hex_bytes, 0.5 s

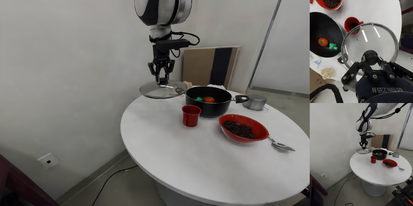R 28 156 530, 1 100 0, -91 1 -42, 45. Camera 370, -3 47 88, 100 7 0

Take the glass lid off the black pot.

77C9AEA5F800800800F2C
